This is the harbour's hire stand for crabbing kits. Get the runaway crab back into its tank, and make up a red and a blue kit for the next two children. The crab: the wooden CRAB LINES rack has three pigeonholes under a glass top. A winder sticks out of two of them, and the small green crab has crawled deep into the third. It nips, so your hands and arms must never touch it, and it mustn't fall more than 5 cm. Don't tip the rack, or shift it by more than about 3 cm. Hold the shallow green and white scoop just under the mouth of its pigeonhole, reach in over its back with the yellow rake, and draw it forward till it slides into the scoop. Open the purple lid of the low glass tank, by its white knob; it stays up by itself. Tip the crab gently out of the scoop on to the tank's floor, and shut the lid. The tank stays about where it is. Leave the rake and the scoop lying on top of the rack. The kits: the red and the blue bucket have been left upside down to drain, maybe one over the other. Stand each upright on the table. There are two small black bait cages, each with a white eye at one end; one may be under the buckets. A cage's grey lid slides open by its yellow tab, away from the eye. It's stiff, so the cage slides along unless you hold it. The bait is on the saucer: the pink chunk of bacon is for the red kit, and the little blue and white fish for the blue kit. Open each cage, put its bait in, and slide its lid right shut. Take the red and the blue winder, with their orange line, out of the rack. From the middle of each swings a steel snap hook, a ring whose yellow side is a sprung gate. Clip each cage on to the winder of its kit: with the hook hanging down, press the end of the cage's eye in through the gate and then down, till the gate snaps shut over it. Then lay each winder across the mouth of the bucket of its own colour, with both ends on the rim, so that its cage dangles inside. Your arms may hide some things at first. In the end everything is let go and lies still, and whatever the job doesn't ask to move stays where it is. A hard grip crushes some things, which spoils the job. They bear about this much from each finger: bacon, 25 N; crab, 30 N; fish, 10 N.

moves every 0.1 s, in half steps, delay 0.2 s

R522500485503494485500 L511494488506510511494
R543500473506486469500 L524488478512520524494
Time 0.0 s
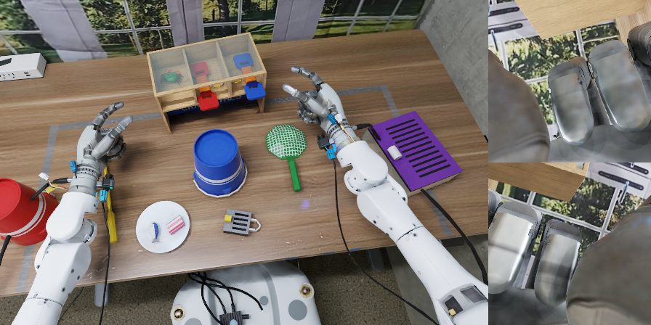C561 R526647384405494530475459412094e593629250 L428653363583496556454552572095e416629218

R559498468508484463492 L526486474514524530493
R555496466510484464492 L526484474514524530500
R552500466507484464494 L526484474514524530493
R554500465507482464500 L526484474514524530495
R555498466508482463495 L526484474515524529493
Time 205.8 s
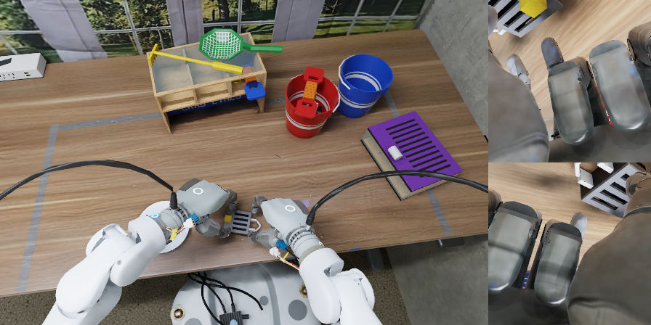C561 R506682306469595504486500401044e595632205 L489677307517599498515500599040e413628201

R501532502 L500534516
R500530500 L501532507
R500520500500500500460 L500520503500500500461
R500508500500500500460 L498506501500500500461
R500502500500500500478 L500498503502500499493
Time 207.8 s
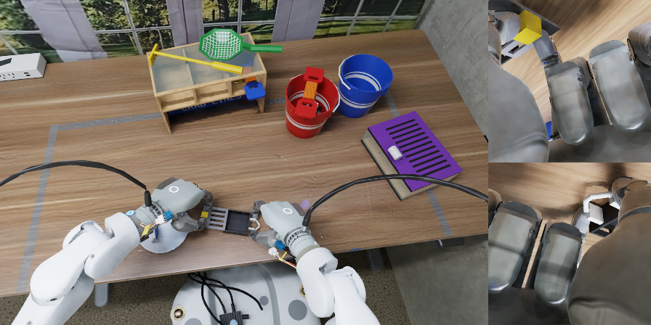C561 R506689307469595504486499401026e594632206 L475684311517598498514500599011e407624202

L493500503500500500534
L493500503500498500523
hold
hold
hold
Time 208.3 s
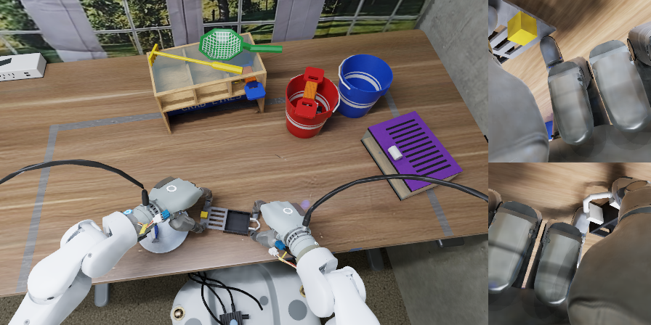C561 R506689307469595504486499401026e594632206 L474684312517598498514500599039e407623202

hold
L499476498501504502500
L497454497501506502500
L483460498506516508500
L472480497508526514500
L462494497510532515500
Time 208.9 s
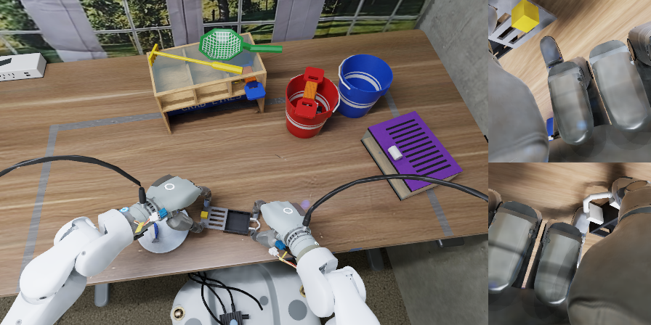C561 R506689307469595504486499401026e594632206 L473678310515599498519499598039e404621203

L460496499510532515500
L459500497510532515500
L461498496510532515500
L461500496510534515500
L462498497511534517500
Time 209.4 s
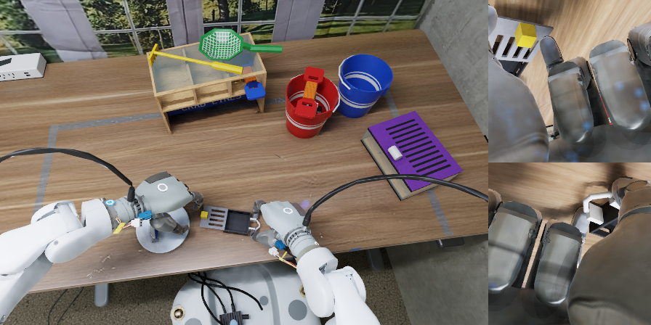C561 R506689307469595504486499401026e594632206 L464678308503600504547495588039e398614210

L462498497510532515500
L463496496510532515500
L463498496510532515500
L463496496510534515500
L463496496510534515500
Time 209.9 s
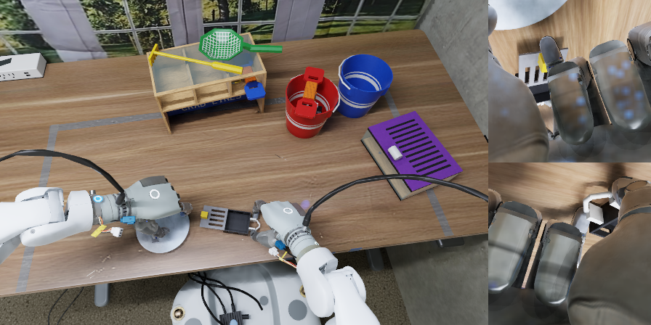C561 R506689307469595504486499401026e594632206 L455678306491599513571497570039e394608218

L463494496510532515500e484464531
L465494495510532515500e481458528
L464496493508534517500
L474496493508532514500
L479494496509528511500
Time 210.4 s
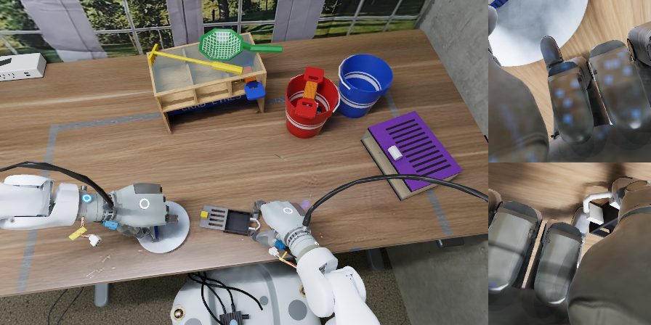C561 R506689307469595504486499401026e594632206 L446679303483595525589504546039e391601224

L483494495506522508500e483458514
L492496496502512506500e483460511
L489502499502508506500
L493508498503510503500
L490508498504512505500
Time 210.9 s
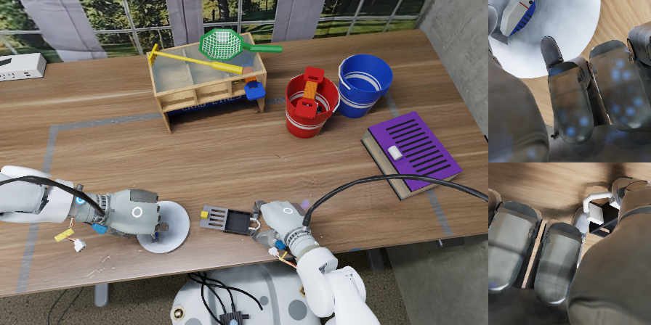C561 R506689307469595504486499401026e594632206 L442678302481593532594508532039e389595227

L493508498504510505500
L493508498503510503500e493478508
L494504499501506502500e492476509
L494500499
hold
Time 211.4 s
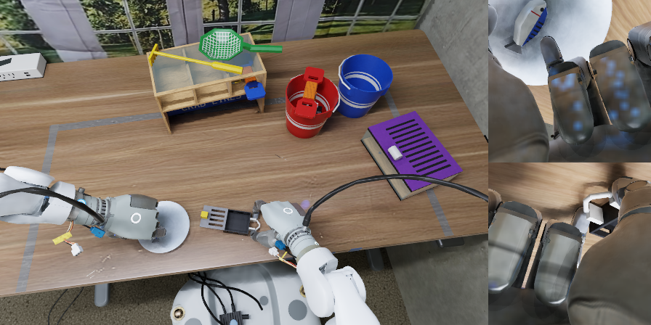C561 R506689307469595504486499401026e594632206 L439681301481592535596510525039e388592228

hold
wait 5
L514506504499496498500
L526512507497492497500
L526520507497494497500
L515524503
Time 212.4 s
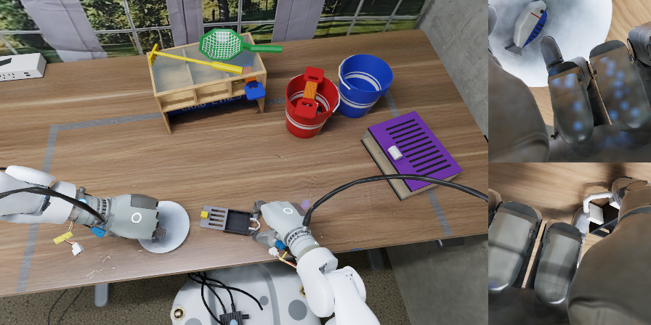C561 R506689307470595504486499401026e594632206 L442681302481592535596510527039e388592229

L506524501500500500492
L505524496500500500492e501498504
L503520495499500498491e499494506
L497516497497500500495
L496508501498500501493
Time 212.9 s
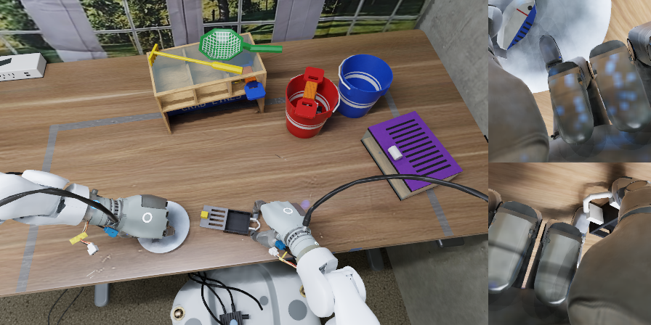C561 R506689307470595504486499401026e594632206 L444686303482592534596509527030e389594230

hold
hold
hold
hold
hold
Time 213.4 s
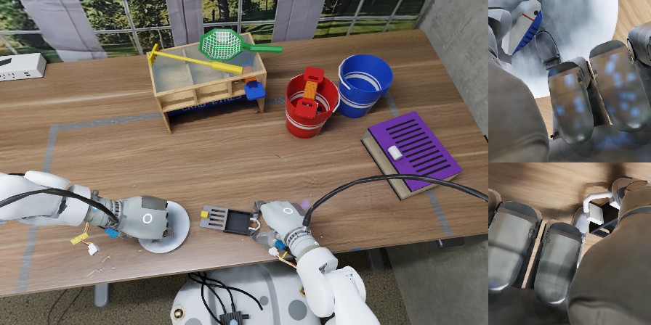C561 R506689307470595504486499401026e594632206 L444687303481592534596509527022e389594231

L500500500500500500495
L500500500500500500495
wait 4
L500492500
L500484500
L500468500
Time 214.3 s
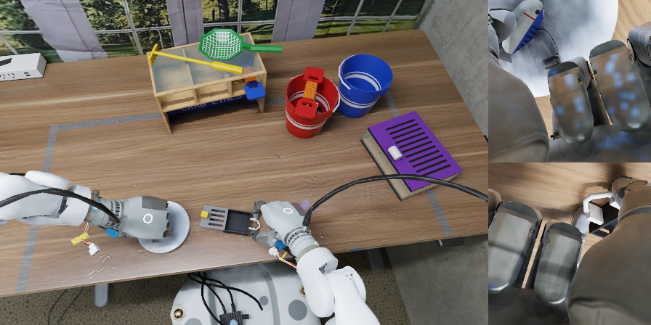C561 R506689307470595504486499401026e594632206 L444687303481592534596510527017e389593231

L498454504
L498448504
L499448506
L498468504
L498486504e493484501
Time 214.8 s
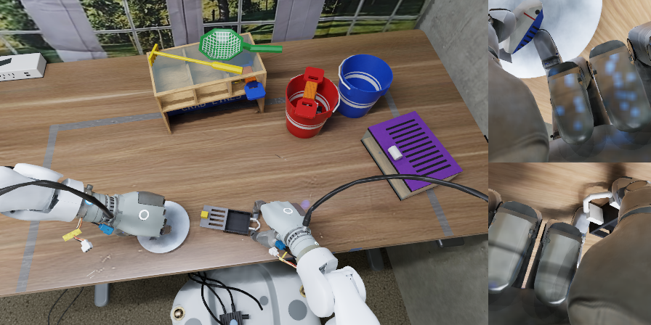C561 R506689307470595504486499401026e594632206 L444677302481593533596510527017e388590230

Le496486501
hold
hold
hold
hold
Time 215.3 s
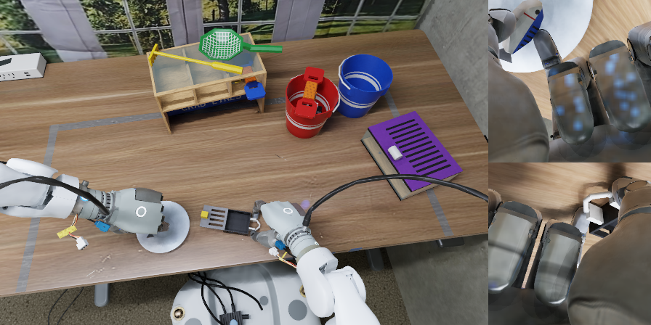C561 R506689307470595504486499401026e594632206 L444676303481592534596510527017e387588231

hold
L529502505500494497500
L559504509502488496500
L570506508502488496500
L569506506502488496500
L572506509502486496500
L569506506502488496500
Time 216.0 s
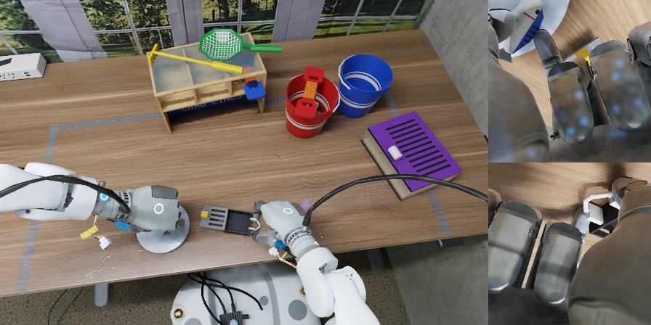C561 R506689307470595504486499401026e594632206 L455676305480592533593507536017e389592231

L571506505502488496500
L573508505500486497500
L572508504499488496500
L572508504501488494500
L569508506502486496500
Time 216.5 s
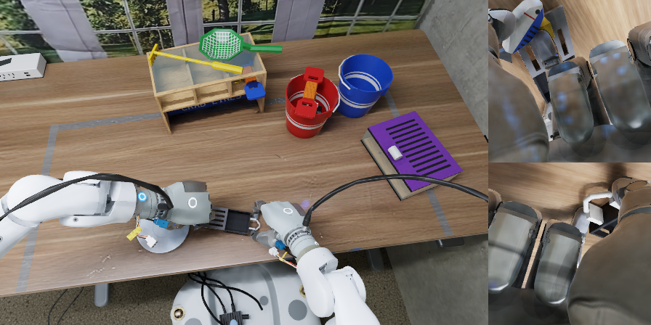C561 R506689307470595504486499401026e594632206 L472677308479592532588504548017e393598233

L568506502499488496500
L546504496500494497500
L534504498500496497500
L531506501499494498500
L536504500499494498500
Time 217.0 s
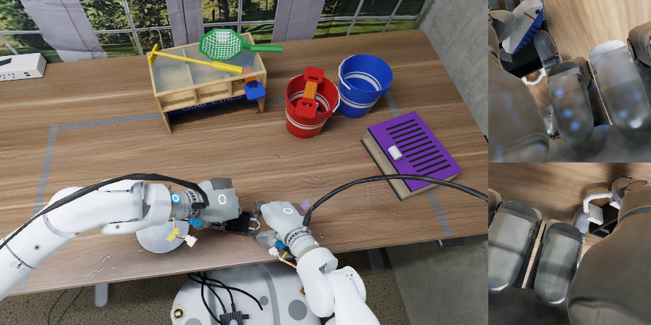C561 R506689307470595504486499401026e594632206 L484678310478592532583501556017e397605235

L530504499
L524504498500496497500
L520504499
L516504497
L517502499500498500500
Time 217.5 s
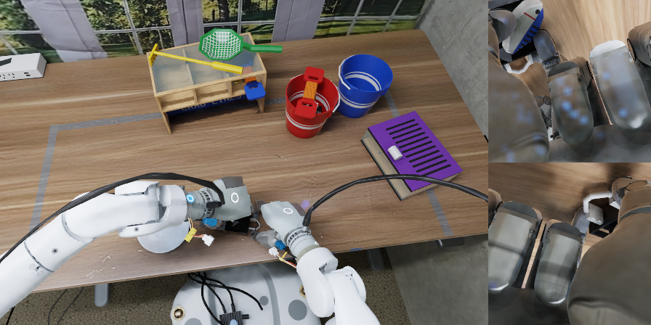C561 R506689307470595504486499401026e594632206 L490678311478593531581499559017e400608236

L518504501
L516504497500498500500
L510504497
L503504497
hold
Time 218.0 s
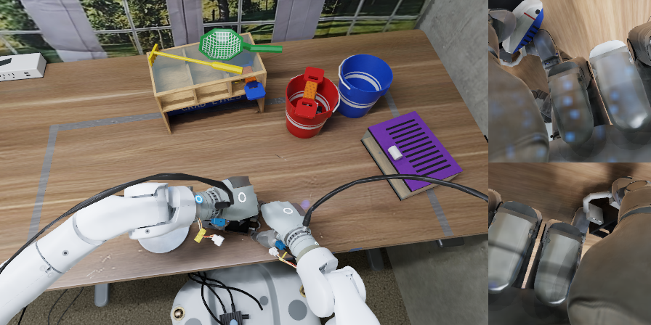C561 R506689307470595504486499401026e594632206 L494678311478592531580499561017e402610236

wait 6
L500512500
L500526500500502500500
L502534499499504498500
L500534497499506498500
L500520497500504500512
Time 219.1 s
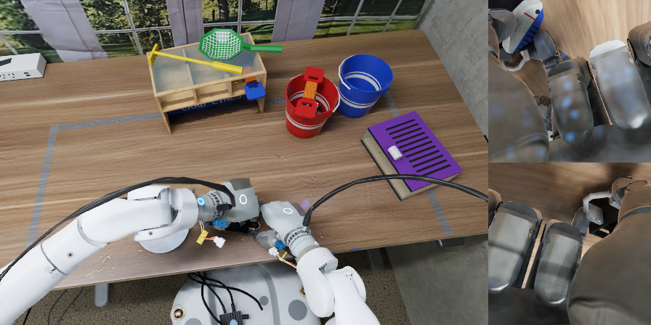C561 R506689307470595504486499401026e594632206 L494682311478592531580499559017e403611236

L499510496498500501512
L502502499500500500506
hold
hold
hold
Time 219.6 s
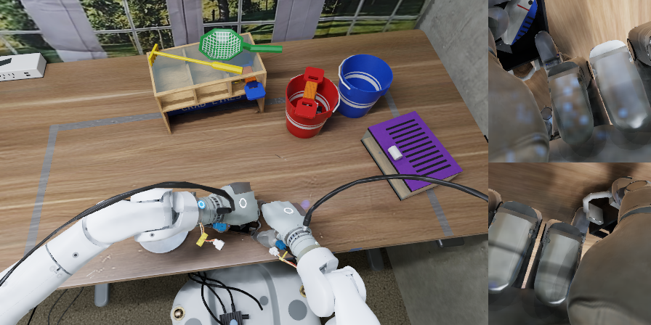C561 R507689307470595504485499401026e594632206 L494685311478592532581499558025e403611236

L502478499
L502458499
L498442504
L496438511
L496462511
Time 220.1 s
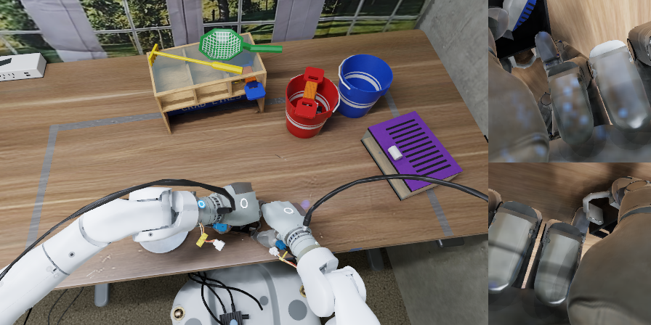C561 R507689307470595504486499401026e594632206 L495679309479593530581499558025e402610236

L495484509
L494496505
L495496504
L495496504
L495496504
L497498505
L500498503
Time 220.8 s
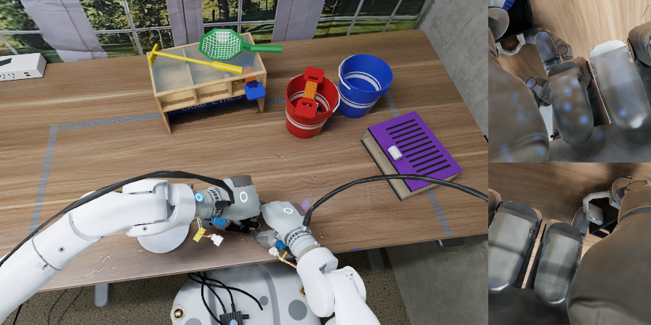C561 R507689307470595504486499401026e594632206 L494675310479593531581499558025e401608237

hold
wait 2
L488502502494488492500
L478504502489474483500
L468510502488468482505
L472514497485470481505
